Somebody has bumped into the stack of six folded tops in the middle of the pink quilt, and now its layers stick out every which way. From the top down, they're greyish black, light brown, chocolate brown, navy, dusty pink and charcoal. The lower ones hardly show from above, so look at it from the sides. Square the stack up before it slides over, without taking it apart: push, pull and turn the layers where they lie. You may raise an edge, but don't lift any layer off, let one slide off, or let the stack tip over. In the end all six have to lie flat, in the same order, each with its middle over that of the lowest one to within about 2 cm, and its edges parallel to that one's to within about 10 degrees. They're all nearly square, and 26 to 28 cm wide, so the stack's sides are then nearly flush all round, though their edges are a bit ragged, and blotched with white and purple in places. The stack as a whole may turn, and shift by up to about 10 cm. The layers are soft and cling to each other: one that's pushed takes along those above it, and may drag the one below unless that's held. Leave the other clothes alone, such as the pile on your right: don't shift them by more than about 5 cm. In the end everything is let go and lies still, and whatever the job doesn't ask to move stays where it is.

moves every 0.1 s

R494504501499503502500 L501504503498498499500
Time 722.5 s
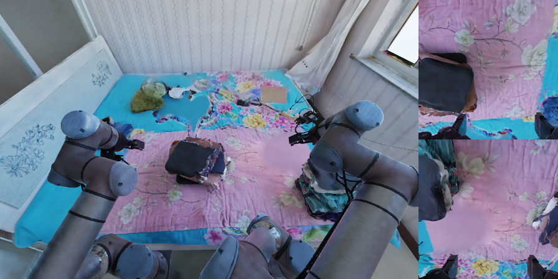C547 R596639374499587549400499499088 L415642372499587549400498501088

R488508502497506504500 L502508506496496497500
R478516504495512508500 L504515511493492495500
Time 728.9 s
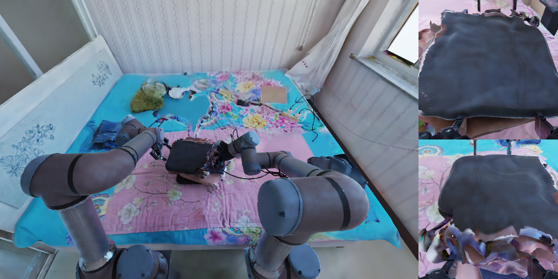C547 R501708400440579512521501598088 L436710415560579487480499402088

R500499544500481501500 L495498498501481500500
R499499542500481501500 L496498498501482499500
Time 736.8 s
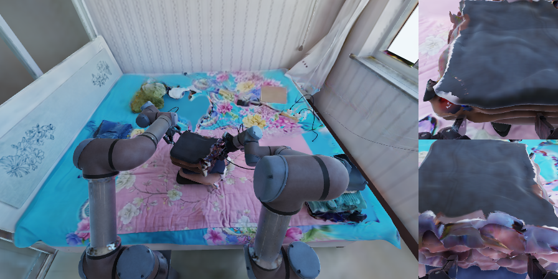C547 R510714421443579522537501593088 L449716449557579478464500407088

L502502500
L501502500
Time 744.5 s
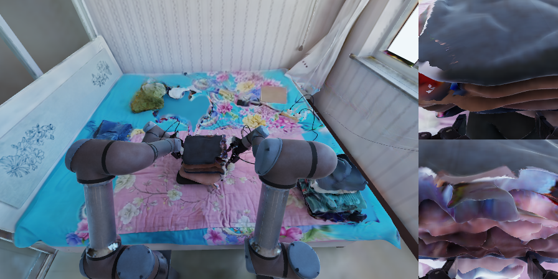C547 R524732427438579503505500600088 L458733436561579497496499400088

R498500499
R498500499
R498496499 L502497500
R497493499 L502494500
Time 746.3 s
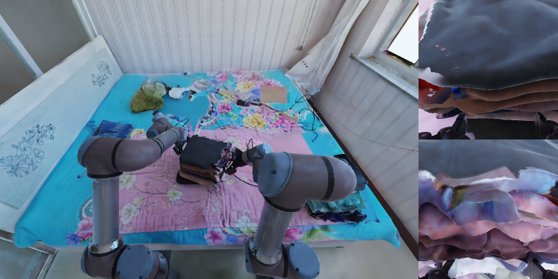C547 R523729407443579523539501592088 L464730437556579477462500408088

R495498480500509500500 L510501499499510499500
R496498488501505500500 L507501499499506499500
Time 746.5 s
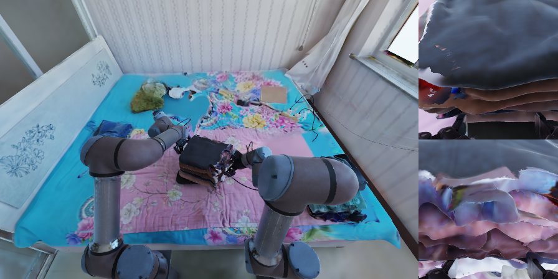C547 R522729403445579527545501589088 L465730437555579473456500410088

R497498493 L505501499499503500500
R498498496 L504501499
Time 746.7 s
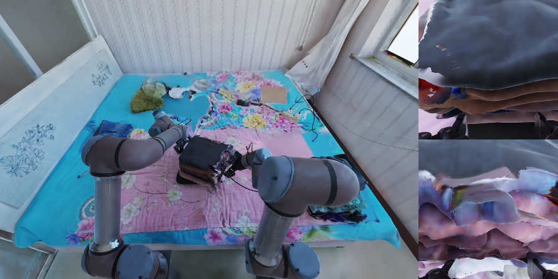C547 R522729402446579528546500589088 L466730437555579472455500411088

R498498498 L503501499
R498498499 L503501499
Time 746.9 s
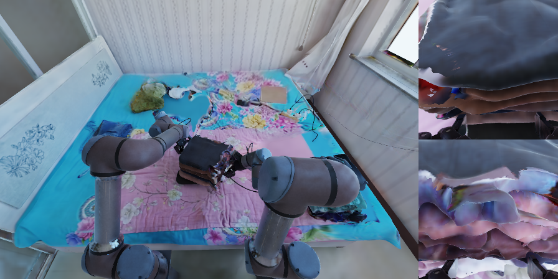C547 R522729402446579528546500589088 L466730437554579472454500411088

R498498499 L503501499
R498498499 L502501499
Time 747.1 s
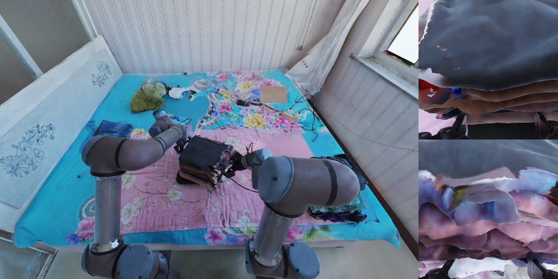C547 R522729402446579528546500589088 L466730437554579472454500411088

R498498499 L502501499
R498498499 L502501499
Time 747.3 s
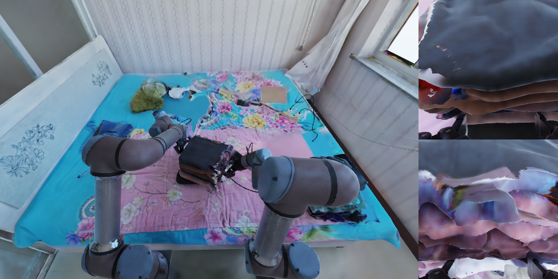C547 R522729402446579528546500589088 L466730437554579472454500411088

R498498499 L502501499
R498498499 L502501499
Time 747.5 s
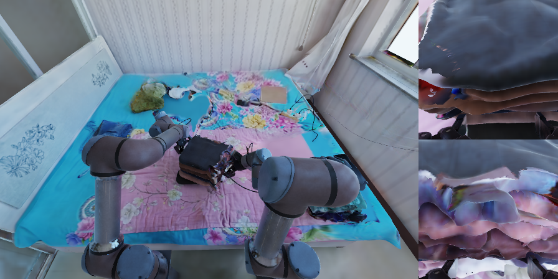C547 R522729402446579528546500589088 L466730437554579472454500411088

R498498499 L502501499
R498498499 L502501499
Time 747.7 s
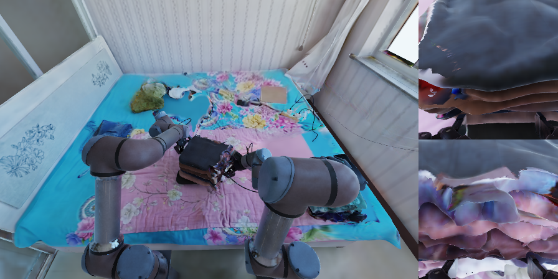C547 R522729402446579528546500589088 L466730437554579472454500411088

R498498499 L502501499
R498498499 L502501499
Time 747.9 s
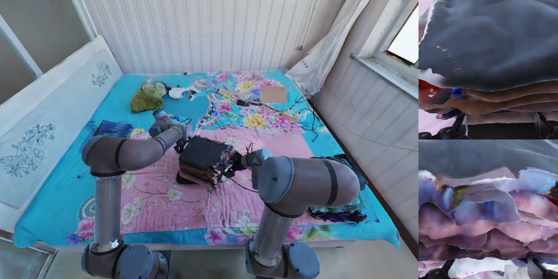C547 R522729402446579528546500589088 L466730437554579472454500411088

R499498499 L502501499
R499498499 L502501499
R499498499 L502501499
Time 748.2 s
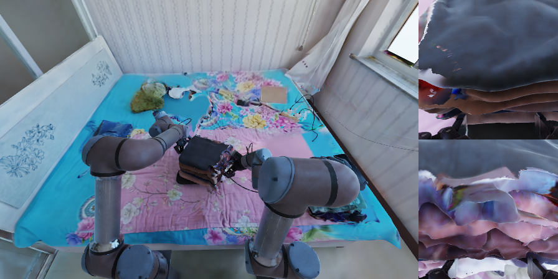C547 R522729402446579528546500589088 L466730437554579472454500411088

R499499500 L502501499
R498499500 L502501499
R498499500 L502501499
R498499500 L502501499
R504502496 L497504502
R510505493 L491507506
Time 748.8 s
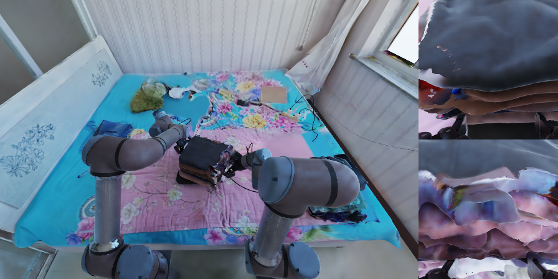C547 R522729402446579528546500589088 L466730437554579472454500411088

R511520489500498501500 L483514494500499499500
R511534486500497501500 L476520483500497499500
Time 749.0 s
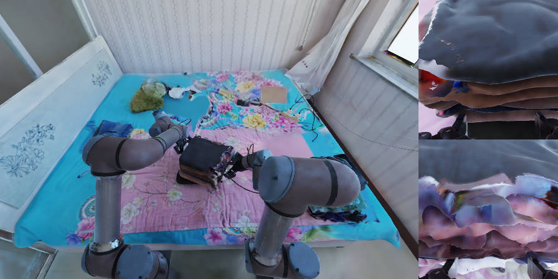C547 R523730401445579528546500589088 L465731437554579472454500411088

R509542485500496500500 L472523475500496499500
R506546485500496500500 L472523469500495500500
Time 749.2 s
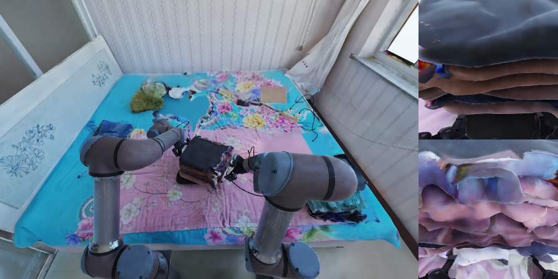C547 R524735399445579527544500590088 L462734434555579473456500410088

R502535489500497500500 L481517475500496500500
R499524493 L490512481
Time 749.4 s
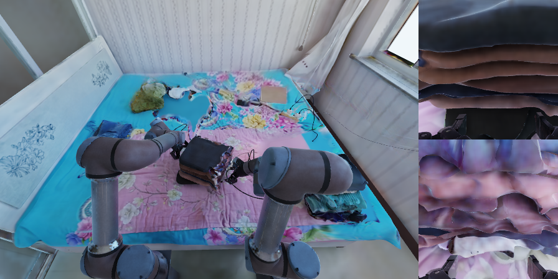C547 R525740398444579526543500590088 L459737431556579474457500410088

R495514498 L498507487
R492507501 L504503491
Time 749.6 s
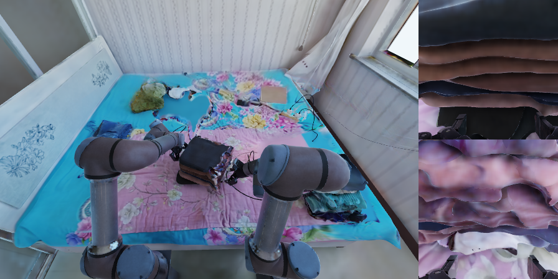C547 R524742397444579526542500591088 L459738429556579474458500409088

R491503502 L506500494
R492500503 L507498495
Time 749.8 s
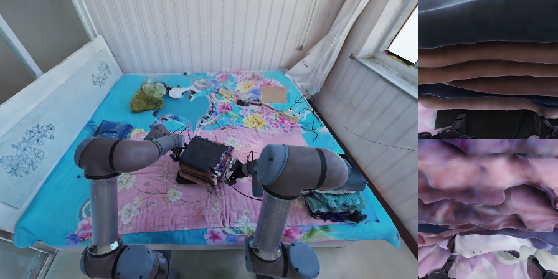C547 R523742397444579526542500591088 L459738428556579474458500409088

R495499502 L504498497
R497499502 L503498498
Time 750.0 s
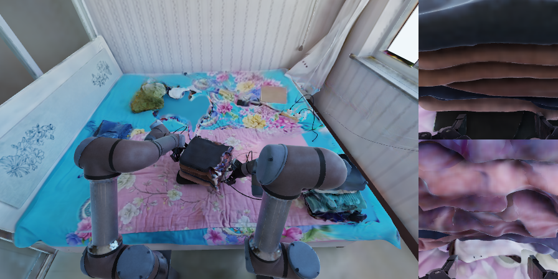C547 R522742398444579526542500591088 L460738428556579474458500409088

L502499499
hold
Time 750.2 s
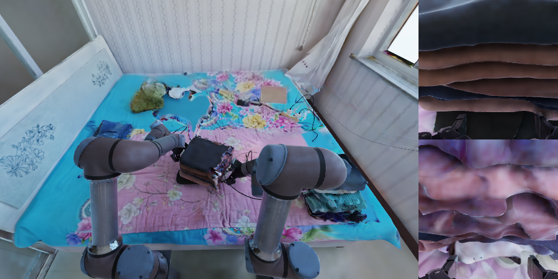C547 R522742398444579526542500591088 L460737428556579474459500409088

hold
hold
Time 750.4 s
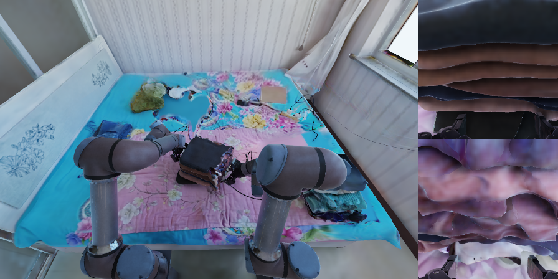C547 R522742398444579526542500591088 L460737428556579474459500409088

hold
hold
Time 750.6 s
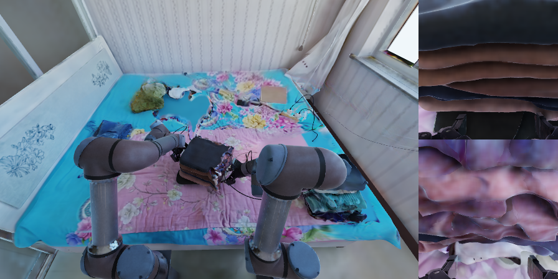C547 R522742398444579526542500591088 L460737428556579474459500409088

hold
hold
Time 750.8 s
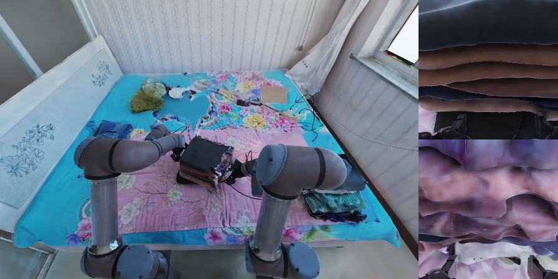C547 R522742398444579526542500591088 L460737428556579474459500409088

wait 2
R500499500
R499498501 L502499499
R499493501 L502497499
R499488501 L502495499
R499485501500499500500 L501494498
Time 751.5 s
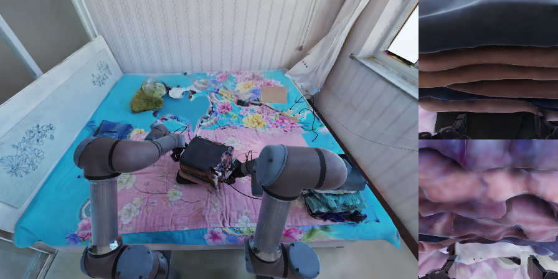C547 R522741398444579526542500591088 L460737428556579474459500409088

R499483502 L500493498
R498487503500497500500 L497495497500498499500
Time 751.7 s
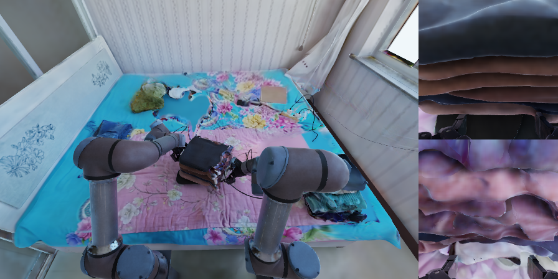C547 R522740398444579525542501591088 L460736428556579474459500409088

R498490505500496500500 L495496496500497499500
R495493509500492500500 L489497492500492499500
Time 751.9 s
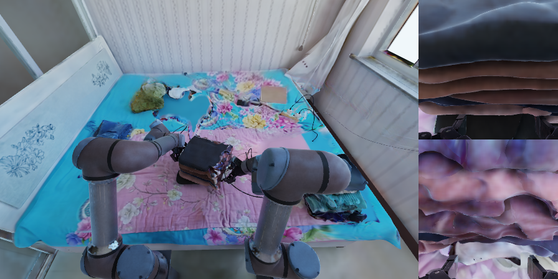C547 R522739398444579524541501591088 L460736427556579475459500409088

R493495514501489500500 L483498488500488500500
R490496520501484501500 L477499484500484500500
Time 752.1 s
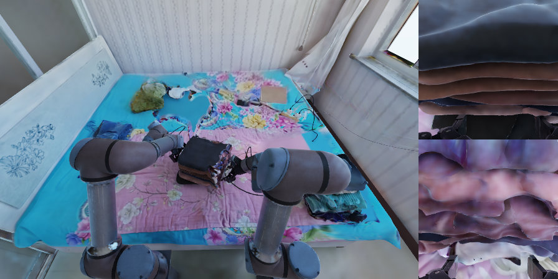C547 R521738400443579522537501593088 L458736426557579478463500407088

R487498524501481501500 L472499480500481500500
R484499527500478501500 L470499477500478500500
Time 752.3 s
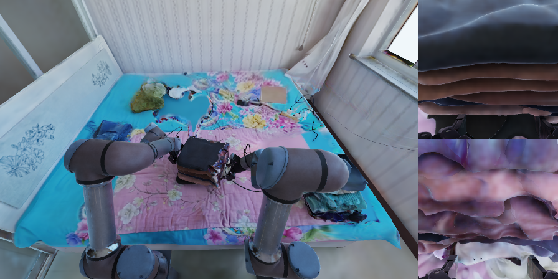C547 R520738403441579518530500596088 L455736424558579482471500404088

R482499528500477501500 L469499475500477499500
R482499528500478500500 L471499476500478499500
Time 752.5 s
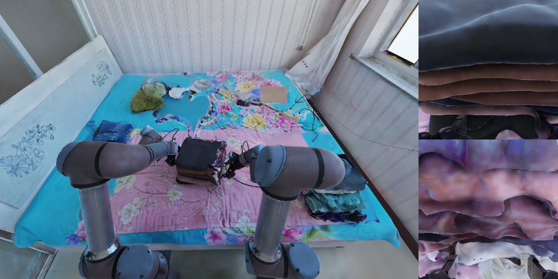C547 R518738405440579514523500597088 L452736422559579486477500403088

R482499527500479500500 L474499477500479499500
R484499522500482500500 L479499481499482499500
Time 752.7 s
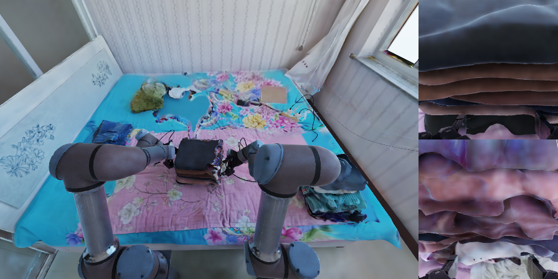C547 R516738409439579508514501599088 L449735419561579492487500401088

R487499517500486501500 L484499485499486500500
R491499511500490501500 L489499490500490500500
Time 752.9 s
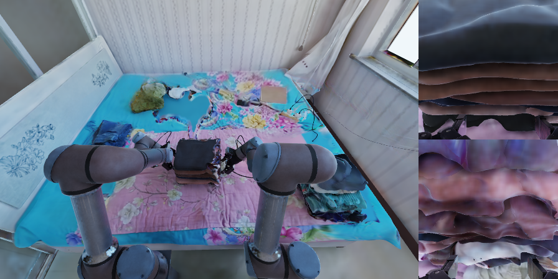C547 R515738411439579503506501600088 L447735416561579496494500400088

R494499507500494501500 L494500494500494500500
R496499503500497501500 L496500497500497500500
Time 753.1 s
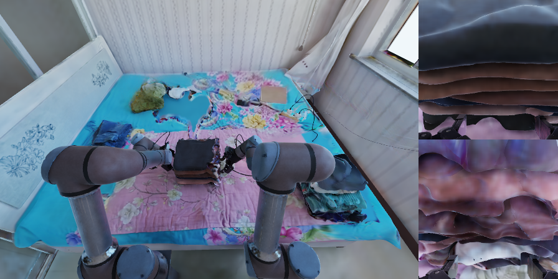C547 R514738413439579501502501600088 L445735415561579499498500400088

R497499502 L498500498
R498499501
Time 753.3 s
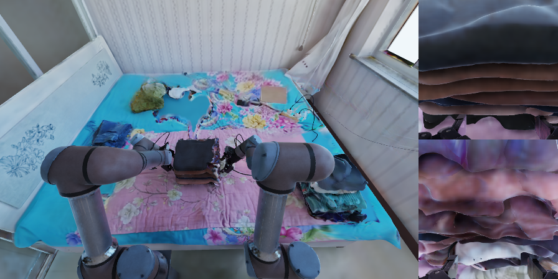C547 R513738413438579500502501600088 L445735415561579499499500400088

R498499500
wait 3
R501503500 L497502500
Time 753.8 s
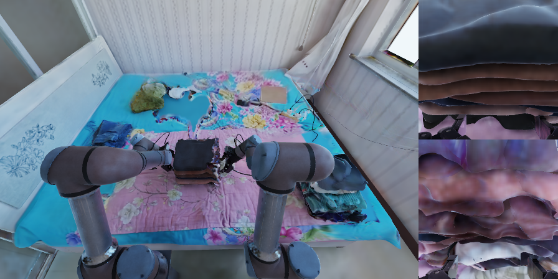C547 R513738413438579500502501600088 L445735415561579499499500400088

R503507500 L495504500
R508506500 L490503500
